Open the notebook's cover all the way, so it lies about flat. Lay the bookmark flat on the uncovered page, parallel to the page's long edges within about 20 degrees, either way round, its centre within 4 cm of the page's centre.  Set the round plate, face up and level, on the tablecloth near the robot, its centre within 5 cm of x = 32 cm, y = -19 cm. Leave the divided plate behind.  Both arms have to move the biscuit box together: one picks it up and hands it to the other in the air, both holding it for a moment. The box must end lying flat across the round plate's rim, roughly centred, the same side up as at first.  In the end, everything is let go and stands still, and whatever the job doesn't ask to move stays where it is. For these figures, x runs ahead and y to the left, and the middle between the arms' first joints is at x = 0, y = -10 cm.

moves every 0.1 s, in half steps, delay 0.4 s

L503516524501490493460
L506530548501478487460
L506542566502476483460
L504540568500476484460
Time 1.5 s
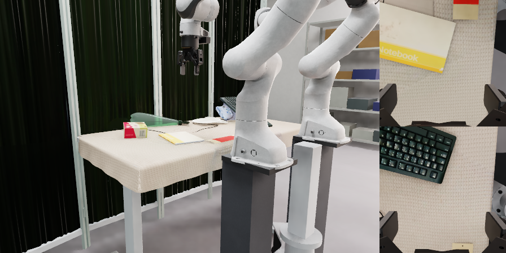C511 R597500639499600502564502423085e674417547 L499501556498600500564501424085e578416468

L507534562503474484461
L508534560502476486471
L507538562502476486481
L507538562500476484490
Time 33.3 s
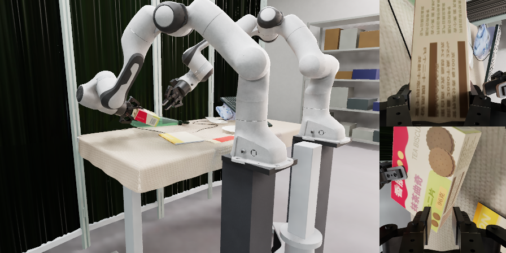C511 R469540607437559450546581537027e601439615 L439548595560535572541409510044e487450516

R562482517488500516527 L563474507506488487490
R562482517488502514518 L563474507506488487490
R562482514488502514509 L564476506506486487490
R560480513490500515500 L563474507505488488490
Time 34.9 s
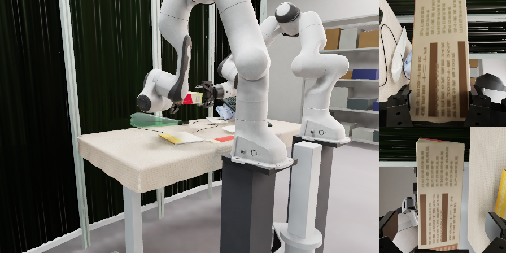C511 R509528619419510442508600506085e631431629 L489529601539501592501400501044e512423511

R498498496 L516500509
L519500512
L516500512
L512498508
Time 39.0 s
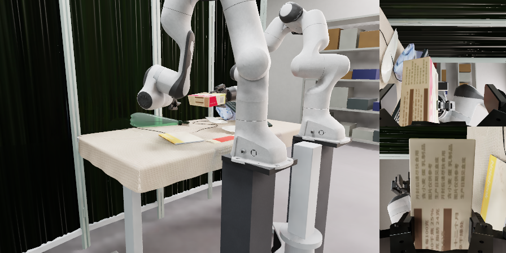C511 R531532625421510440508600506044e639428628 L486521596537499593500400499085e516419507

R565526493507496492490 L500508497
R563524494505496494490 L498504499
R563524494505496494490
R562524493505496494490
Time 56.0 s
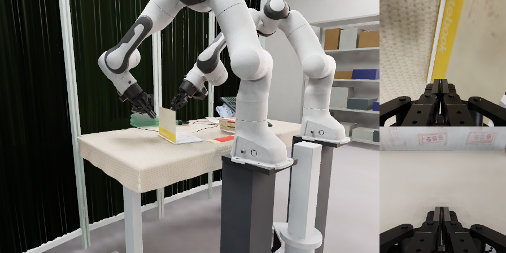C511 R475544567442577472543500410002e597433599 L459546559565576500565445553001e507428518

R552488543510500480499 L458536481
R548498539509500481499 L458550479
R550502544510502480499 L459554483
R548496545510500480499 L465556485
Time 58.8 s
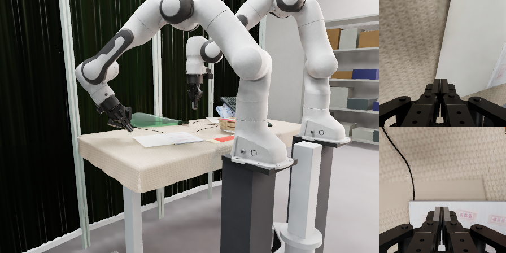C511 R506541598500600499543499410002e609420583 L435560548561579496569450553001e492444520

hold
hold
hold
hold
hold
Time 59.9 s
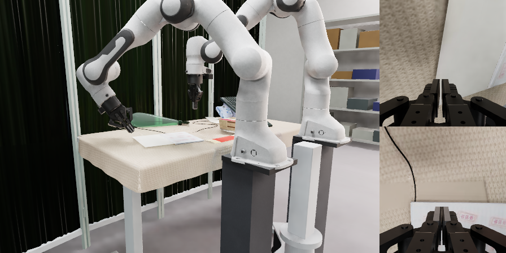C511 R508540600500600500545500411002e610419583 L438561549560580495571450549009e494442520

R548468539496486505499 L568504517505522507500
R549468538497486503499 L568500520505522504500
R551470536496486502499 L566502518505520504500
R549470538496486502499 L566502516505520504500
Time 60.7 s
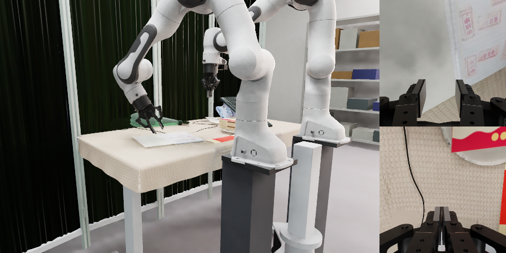C511 R527527618496600495562499422002e630411583 L466562557552584483585451521031e510428522

R542472534496486502499 L565502517505520504500
R540476530497486503499 L566502518503522505500
R536480526496486505499 L565502517506522505500
R533480523496486505499 L565502517506520505500
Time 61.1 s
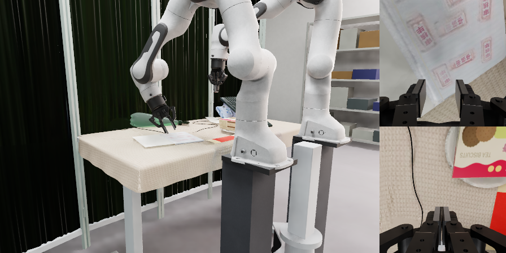C511 R537521627494600493570499429002e638410582 L480563561547586479588453505031e517423522

R528482519495486503499 L565502517506520505500
R524484518496486502499 L566502518505520504500
R519484514496486502499 L565502520505520504500
R518486513497486503499 L564502519505520504500
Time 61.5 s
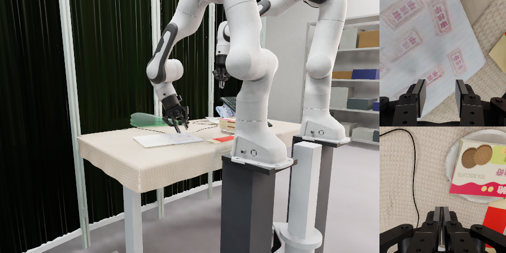C511 R544516633493599490577499436002e643409581 L494563565541588475589456490031e524420522

R518488510496486505499 L563502516506522505500
R518490510496486505499 L565502517506522505500
R512494505496492502499 L564502519506520505500
R503496500 L561502519505520504500
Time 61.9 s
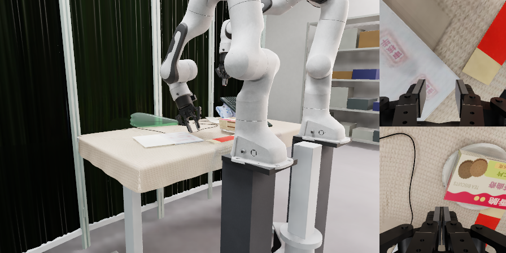C511 R549513637492599487583499444002e646409581 L507564570535590473588459475031e531417522

R498498496 L555502516505520504500
L549502514506520505500
L542500510506520505500
L537500509505520504500
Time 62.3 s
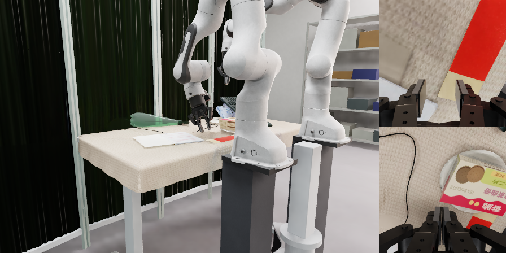C511 R552511640491599485587500450002e647409581 L521565574528592472583463460031e536416522

L522500506502512504500
L516500506503512503500
L516500503505516504500
L519500503503512503500
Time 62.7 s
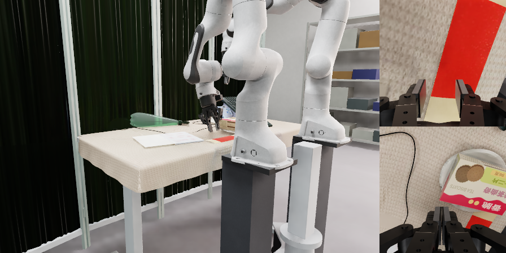C511 R551511639492598485587500450002e647409581 L531565577521594472577467446031e540415523

L516498503502512504500
L509500502503512503500
L512500505505514504500
L510500501503508503500
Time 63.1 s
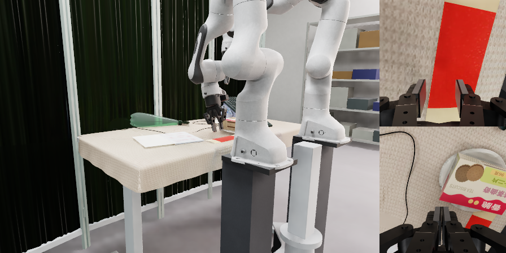C511 R551511639492598485587500450002e647409581 L535566578516595472572469438031e542415523

L507498501503510503500
L509498502503512503500
L513500503503514503500
L510500501502508501500
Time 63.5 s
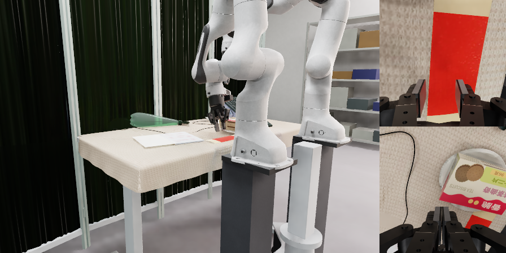C511 R551511639492598485587500450002e647409581 L538566579512595473567472432031e544414523

hold
L496498499
hold
hold
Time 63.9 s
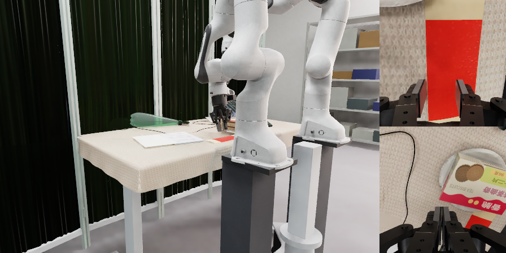C511 R551511639492598485587500450002e647409581 L540566580509596474562474426031e545414523

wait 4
L499510502
L496518502
L497524503
L496522505
L498516506
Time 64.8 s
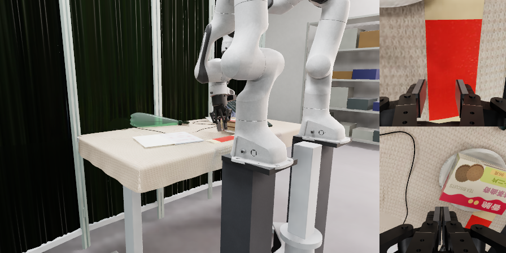C511 R551511639492598485587500450002e647409581 L540566579509596474562474426031e545414523

L498514506
L499514504
L500512503
L500508503
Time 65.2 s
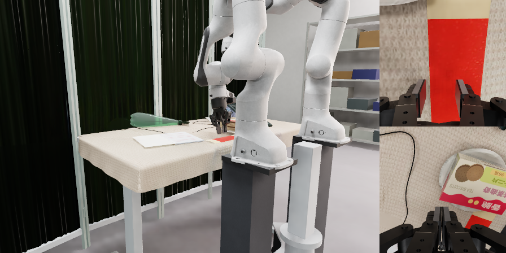C511 R551511639492598485587500450002e647409581 L539569579509596474561474425031e543416526

L500506503
L500506503
L500506503
L500506503
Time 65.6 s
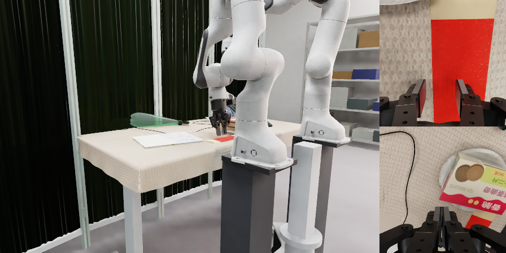C511 R551511639492598485587500450002e647409581 L539571580509596474561474426031e542416527

L500504503
L500504503
hold
hold
L500500500500500500469
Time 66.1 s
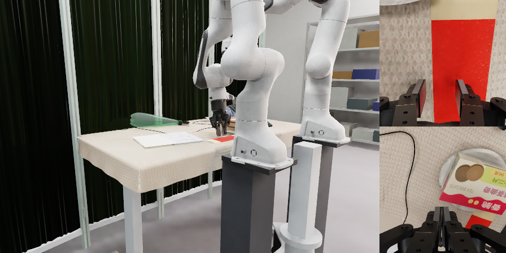C511 R551511639492598485587500450002e647409581 L539572580509596474561474426031e541417528

L500500500500500500469
L500500500500500500473
L500500500500500500482
L500500500500500500491
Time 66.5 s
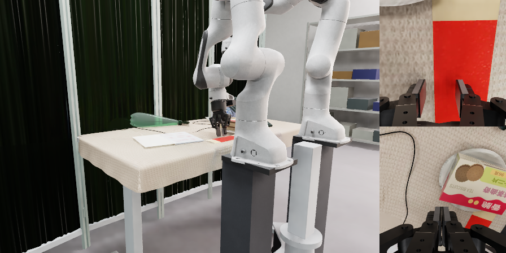C511 R551511639492598485587500450002e647409581 L539572580509596474562474426029e541417528

L500500500500500500491
L499490486500500500491
L499480470
L495448469
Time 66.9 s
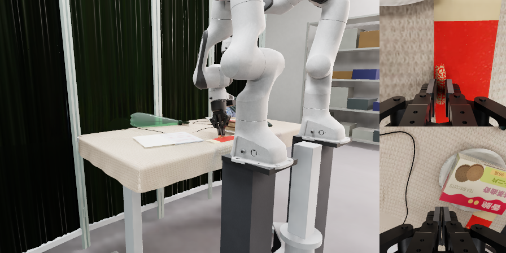C511 R551511639492598485587500450002e647409581 L539572580509596474562474426009e542417528

L492424479
L480398501
L472392507
L481434507
L494480500
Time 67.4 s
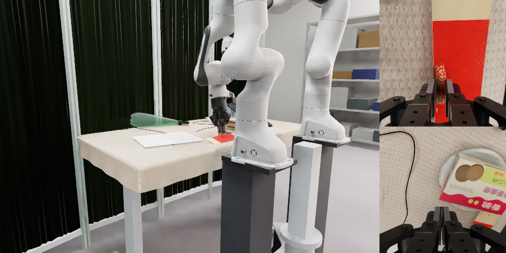C511 R551511639492598485587500450002e647409581 L538566576508596474562475426009e546414521

L507514495
L503506500
L500496500
L501496498
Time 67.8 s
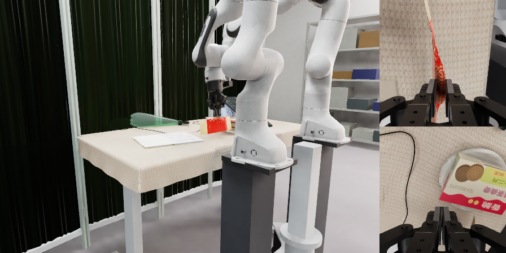C511 R551511639492598485587500450002e647409581 L534549577508596474562475425009e554410508

L503502497
hold
hold
hold
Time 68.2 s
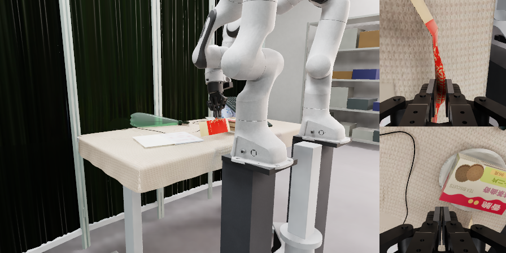C511 R551511639492598485587500450002e647409581 L534550577509596474562474426009e554410509

hold
L486500504502484504491
L473498506502468507491
L465498504501464508491
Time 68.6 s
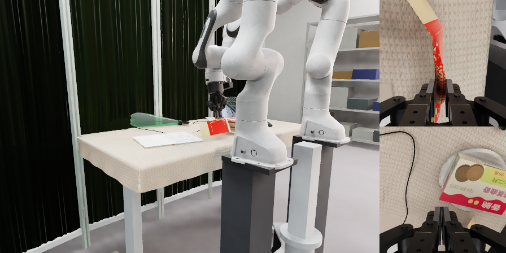C511 R551511639492598485587500450002e647409581 L534550577509596474562474426009e554410509

L469498505501464508491
L471500509501464508491
L468500506502464507491
L466500505502462507491
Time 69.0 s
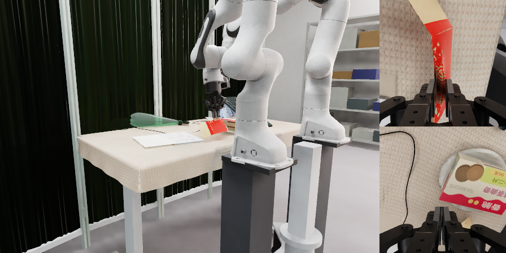C511 R551511639492598485587500450002e647409581 L531550578510597476573477436009e553410509

L466498505502462510491
L471498506501464508491
L468498506501464508491
L466500505501464508491
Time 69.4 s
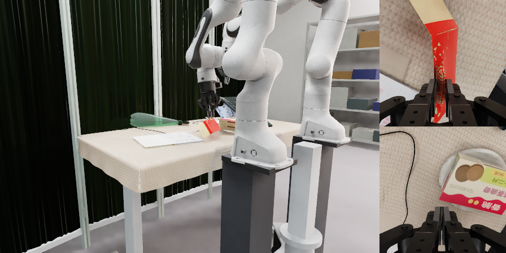C511 R551511639492598485587500450002e647409581 L524550579510597480589482458009e552410509

L466500505501464508491
L468500506501464508491
L466498508502462510491
L466500505502462510491
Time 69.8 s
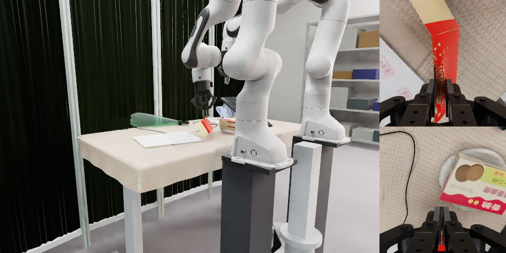C511 R551511639492598485587500450002e647409581 L518549580510598484598488484009e550410509

L469500505501464508491
L468502504501464508491
L466504505501464508491
L462514498502472507491
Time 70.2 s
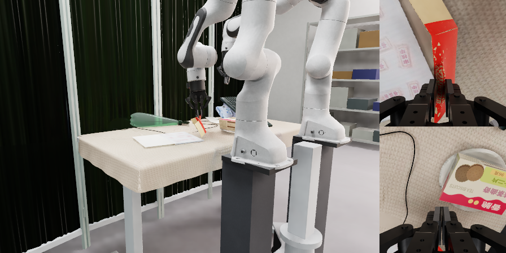C511 R551511639492598485587500450002e647409581 L511549581508599488599494512009e549410509

L457522494502480504491
L451536486500490503491
L451546483
L455548482
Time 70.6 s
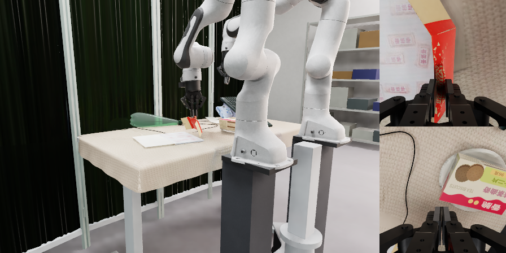C511 R551511639492598485587500450002e647409581 L505549582505599491593499538009e546410510

L458546481
L464540484
L467534487
L481518494
